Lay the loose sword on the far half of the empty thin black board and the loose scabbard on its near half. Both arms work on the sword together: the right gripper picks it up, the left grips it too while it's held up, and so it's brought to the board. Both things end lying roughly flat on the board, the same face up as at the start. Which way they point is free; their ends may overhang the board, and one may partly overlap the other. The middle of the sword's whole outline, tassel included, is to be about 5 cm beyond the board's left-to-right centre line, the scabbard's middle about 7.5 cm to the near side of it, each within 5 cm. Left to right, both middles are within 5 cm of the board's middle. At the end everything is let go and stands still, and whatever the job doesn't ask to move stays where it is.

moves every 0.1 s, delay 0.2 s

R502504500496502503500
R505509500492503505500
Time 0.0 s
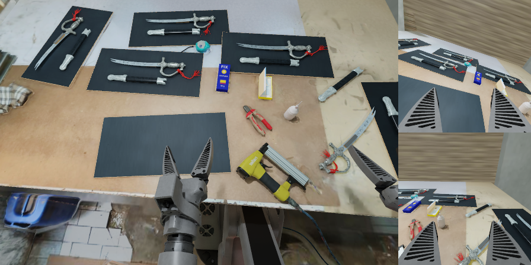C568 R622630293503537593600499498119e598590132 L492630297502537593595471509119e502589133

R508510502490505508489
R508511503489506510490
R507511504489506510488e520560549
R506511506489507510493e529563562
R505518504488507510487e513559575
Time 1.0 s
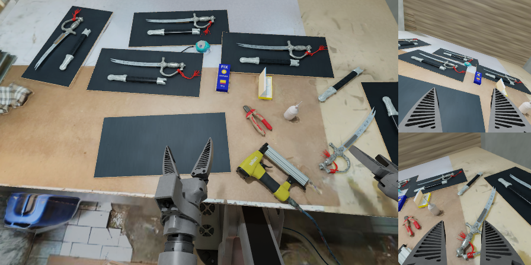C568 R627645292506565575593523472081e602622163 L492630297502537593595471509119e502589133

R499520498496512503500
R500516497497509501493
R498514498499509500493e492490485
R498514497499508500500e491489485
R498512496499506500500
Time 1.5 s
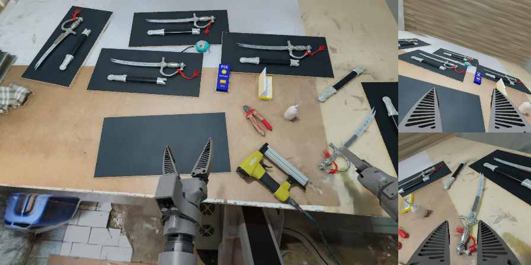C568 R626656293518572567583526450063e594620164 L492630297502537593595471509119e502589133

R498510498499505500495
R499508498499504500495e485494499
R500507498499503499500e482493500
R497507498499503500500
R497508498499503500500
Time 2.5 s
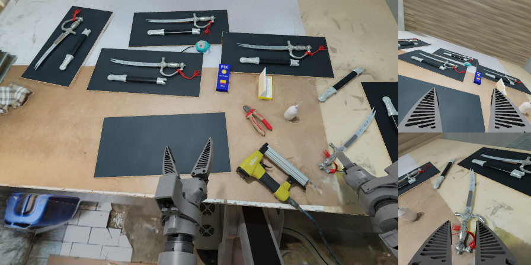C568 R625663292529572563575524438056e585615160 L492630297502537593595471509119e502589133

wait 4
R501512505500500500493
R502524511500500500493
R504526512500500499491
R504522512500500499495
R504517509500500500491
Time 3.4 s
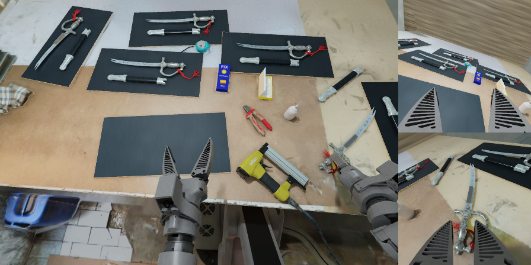C568 R624669294528573562575524439047e585615161 L492630297502537593595471509119e502589133

R504512508501500500494
R503506505501500500492
R502504502500500500495
R502502501500500500467
R502501501500500500470
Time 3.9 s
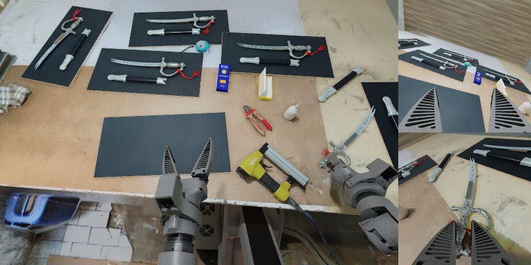C568 R625676297528573563576524439032e587617162 L492630297502537593595471509119e502589133

R502501501500500500479
R501501501500501500479
R501501501500500500479
R500491501
R499481502501499499490
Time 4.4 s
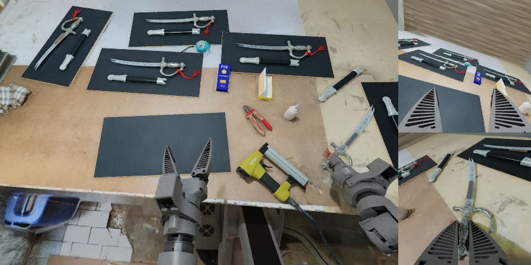C568 R625676297528573563576524439022e587617163 L492630297502537593595471509119e502589133

R495467509503496497490
R491460513504492497490
R490458515505489497490
R493459514505489496490e503508513
R494475510503494497490e499505510
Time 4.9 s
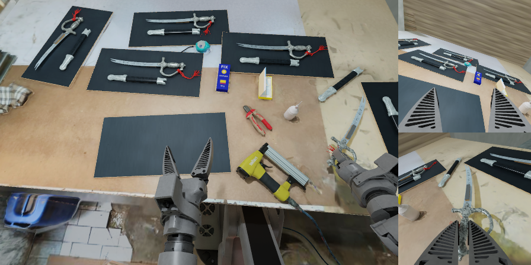C568 R623665300525570567581522446021e588619165 L492630297502537593595471509119e502589133

R498489505
R500496502
R501497502
R500497502
R500497501
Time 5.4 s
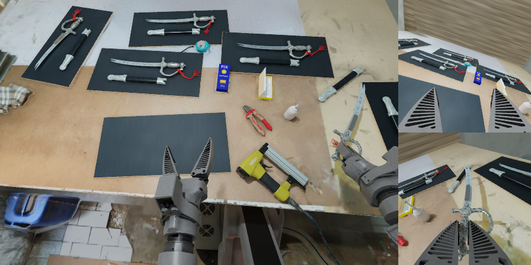C568 R621657302522568570586521453021e589620168 L492630297502537593595471509119e502589133

R501498501
R501498501
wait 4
R493493503502494499490 L499501503497505500500
R486487505503489498490 L497502505494510501500
R476484506503484498490 L499498510494514502494e456545530
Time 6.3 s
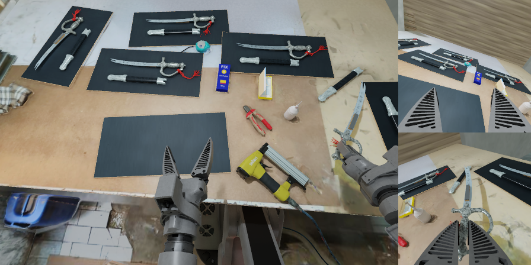C568 R621656303522567571586521454021e590621168 L491631296503538592596472508119e500591135

R473482507504482498490 L499497513494516502494e441549543
R471480509504480498490e538511509 L498499514493518503493
R470482508504480498490e542512514 L498499515492518503500
R471483508504480498490 L496498516493518505494
R470486506503480499490 L491499515493517506500
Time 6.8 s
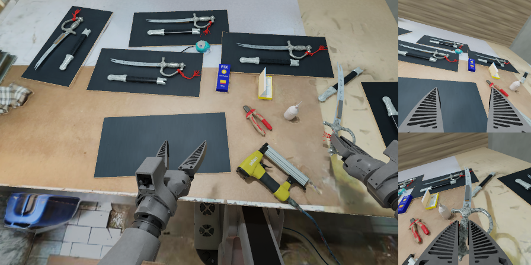C568 R610647307502561579596521481021e603625170 L490633299525551582596474488110e478607151

R470488506502480499490 L489502511492517507495e416455535
R469491505501480499490e547506532 L487503511492516508500
R469492505500480499490e553501533 L491502511492517508494
R473494505500481499490 L493503509492517507495e449435538
R474497505499481499490 L491503510493517508494e458426536
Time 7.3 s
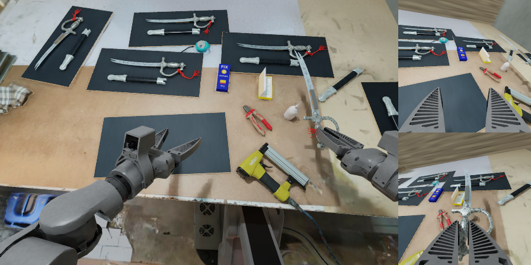C568 R594640310474558577596520517020e621628181 L487634304542565564590478462101e442596174

R471499503498480499490 L492506508492517508500
R470499503499480498490e549483536 L492507508492517509494
R469501502499480498490e549478535 L493505508493517509500
R470503503498481498490 L493504509494517509494
R471503505499482498490 L493505509494517509500
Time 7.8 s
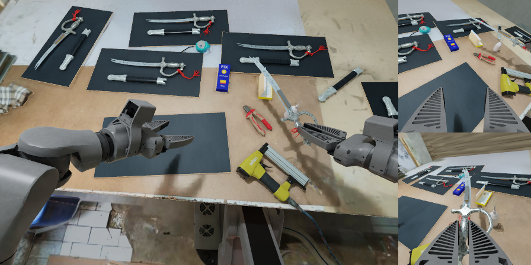C568 R578639311450560563585520549020e643624199 L484636309549577541578483439091e427566195

R470502507500482498490e533472541 L493505509494517510494
R469504506499481498490e531468544 L492504509495517510500
R488501509500490498490 L495502506498510506500
R487498512502491499490 L494487518501511507500e501504526
R472505503500485499490e504483536 L494484523502514508500
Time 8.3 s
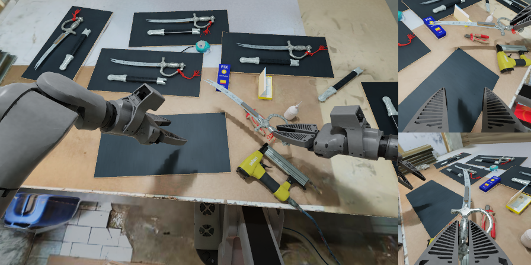C568 R561643311434563541565521573020e658613218 L480642309545588518561485422082e428550215

R480500505500489499490e506483530 L496482522502512507500e500505528
R484496514502490499490 L495480525503514508492e501507532
R472505507500486500490 L496481526502517509492e502497536
R477500508500489500490 L499480524503514507500e503488529
R476498509501489500490 L496480525504515508500e504477529
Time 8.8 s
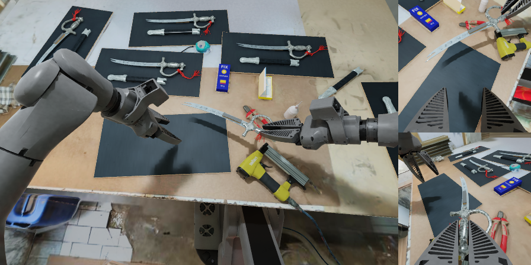C568 R550647312428565524548521585020e659607232 L477645311538592507549486414076e428552226

R469504505500486500490 L493481526504515509500
R474500506500489500490 L493480525504513508500e505470524
R474499509501490500490 L492481526505515509492e507467525
R472505504501488500490 L492481527505516510492e509467525
R476502504500490500490 L493480526505514509500e509471521
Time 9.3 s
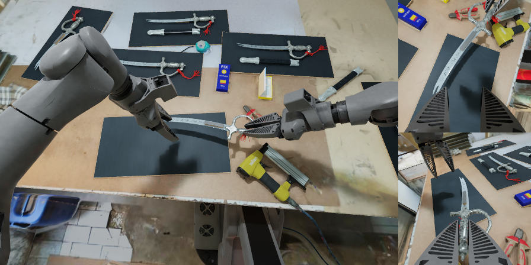C568 R537650314425566508529521593020e651605247 L476646314528596498533488406072e430546237

R481499505500492500490 L494480526506513508500e509474517
R483501504500493500490 L496484522505511507500
R485501503500494500490 L496490516504509506500
R487501502500495500490 L497496508502507504500
R493500501 L499498504501504502500
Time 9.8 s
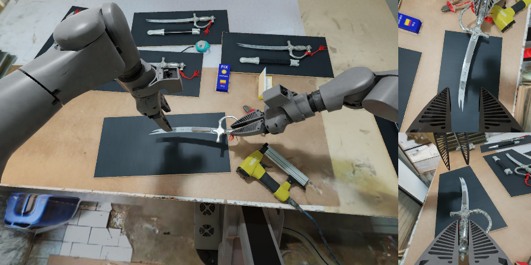C568 R527653315426567496514521597020e642602256 L473643321514599498513496401065e434536246

R497499500 L498499505501505504493
L496501506501507506493e508488510
L497499507501508505500e508486509
L499493511502506503500
L499496508502506503500
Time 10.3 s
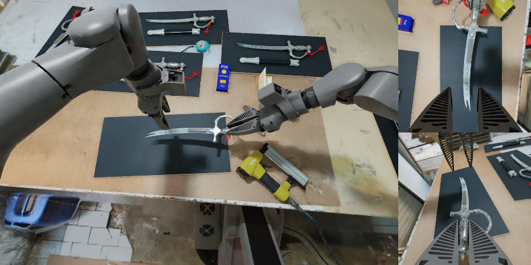C568 R524653316426567494510520597020e639601259 L471644322507600497503497400058e437533250

L496500505502506504500
L497501504501507505500e507488506
L499501503501505503500e508485506
L501493508502502501500
L501494506
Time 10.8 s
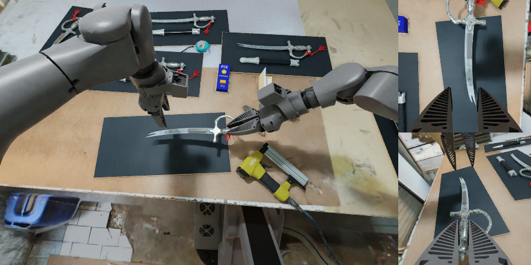C568 R524653316426567494510521597020e639601259 L469645324500600499493499400058e439529252

L501498501
hold
hold
hold
hold
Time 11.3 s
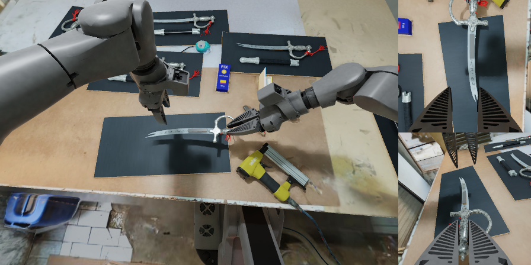C568 R524653316426567494510521597020e639601259 L470643326500600500492500400058e440527252

L499513494499497496494
L498526489499494492494
L496535485498492491492
L497534486498493492500
L497526489499495494500e497505497
L498521492499497496495e500501500
L500511503501498498495
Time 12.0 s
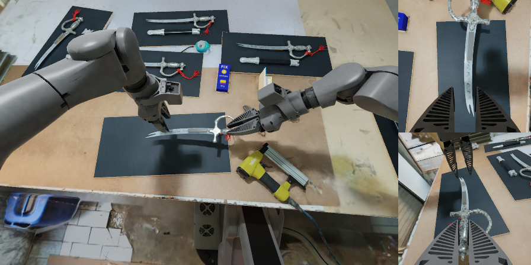C568 R524653316426567494510521597020e639601259 L469656320512599498501498400047e437533250

L501513501501498498500
L501514497
L500512497500499499495
L501510498499500499495
L500508499e505496507
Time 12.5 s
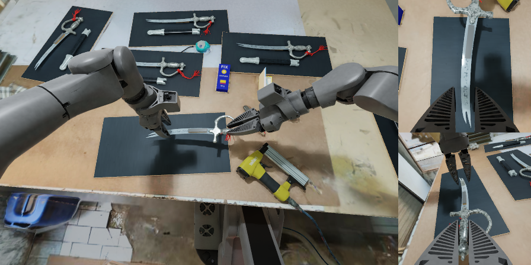C568 R524653316426567494510521597020e639601259 L469663319516599499505498400041e437534250

L501507500e505494507
L501502505
L501503504
L501505501
L501505500
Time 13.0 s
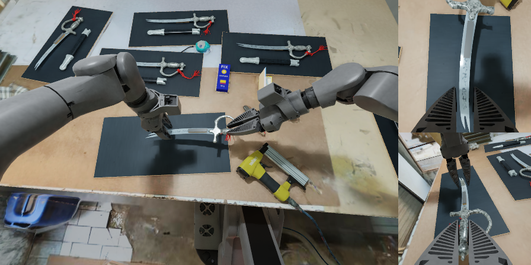C568 R524653316426567494510521597020e639601259 L470666319516599498505497400037e438534252

L500503500500500500462
L500501500500500500462
L500501500501500500483
L500501500501500500484
L500500501500500500484e502496502
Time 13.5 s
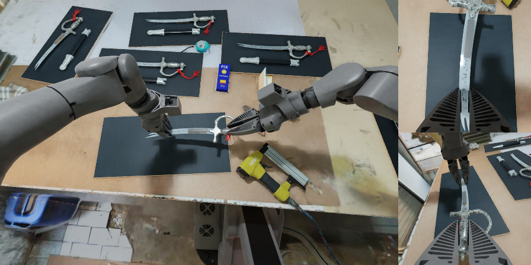C568 R524653316426567494510521597020e639601259 L470668319516599498505497400016e439534253

L500499501500500500484e503496503
L499498503
L500499503
L500499502
L500499502
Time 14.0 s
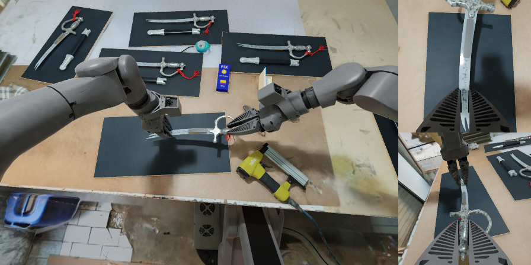C568 R524653316426567494510521597019e639601259 L470668318517599498505497400016e439533253

hold
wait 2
R489503502500500502490 L488501504500500502490
R478507505500500504490 L476501507500500503490
R469510505500500505490 L467502507500501505490
R466512504500500505490 L464503507500501505490
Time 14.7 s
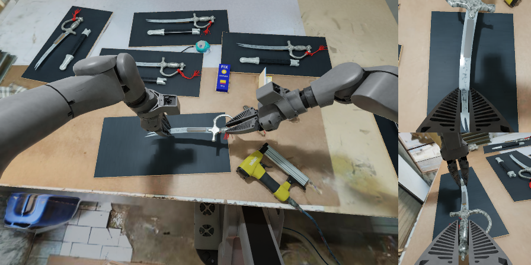C568 R522653317425566494511520597019e637602259 L467667320515599499505498400016e439533253

R470511503500500504490 L468502506500501505490
R469511503500501505490 L467503506500501505490
R466512504500501505490 L464503507500501505490
R468512503500500505490 L467504505499500505490
R472514502500500504490 L471507504499500505490
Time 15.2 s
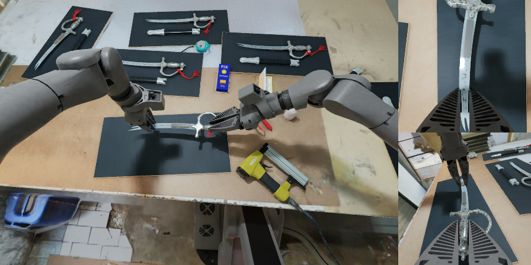C568 R507658322419559496510520597019e626606260 L451667326508600500503500400016e440533255

R476516502500500503490 L475509504499500504490
R479515501500500503490 L478509504500501503490
R488509499 L488506502
R493510497 L493508500
R495512498 L495511500499500501490
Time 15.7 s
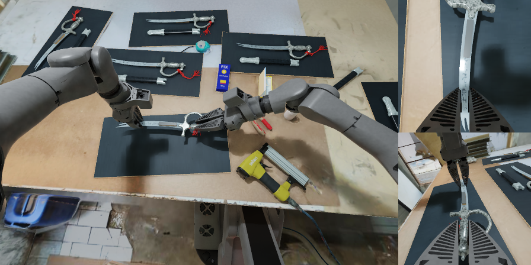C568 R495664325416554497510520597019e615608259 L439670329502600501502501400016e443535259

R495513498 L495512499
R496511498e490505494 L496510500
R497508497e493505494 L497507499
R498508496 L498506498
R499507497 L499506499
